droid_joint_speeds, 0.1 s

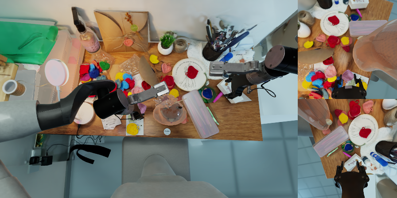R joints 98 69 -111 -107 25 42 62, 371 -283 114, 2 14 -99, 98 -19 0, 54. L joints -85 45 112 -118 -88 53 13, 312 71 48, 10 -26 -96, -93 -36 0, 50. Camera 193 29 756, 22 0 -98, -4 -100 -1

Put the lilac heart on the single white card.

[0.00, 0.00, 0.00, 0.00, 0.00, 0.00, 0.00, 0.24, 0.19, 0.07, -0.11, -0.25, -1.16, -0.03, 1.34, 0.40]
